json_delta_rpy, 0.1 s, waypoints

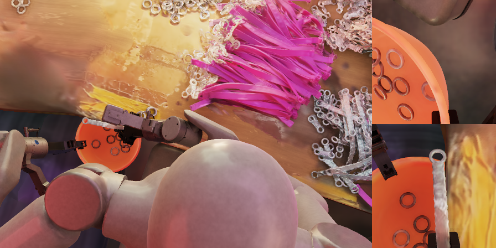R 163 283 14, -6 72 -69, 100 8 0, 13. L 77 402 -57, 23 -42 -87, -43 76 -48, 8. Camera 70 60 1047, 15 4 -99, 28 -96 0

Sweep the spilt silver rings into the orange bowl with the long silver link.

{"right": {"position": {"x": 11.8, "y": -10.0, "z": 21.2}, "rotation": {"roll": 0.0, "pitch": -0.1, "yaw": -0.5}, "grip": 0.00}, "left": {"position": {"x": 0.0, "y": -19.9, "z": 0.0}, "rotation": {"roll": 0.1, "pitch": 0.2, "yaw": -0.1}, "grip": 0.00}}
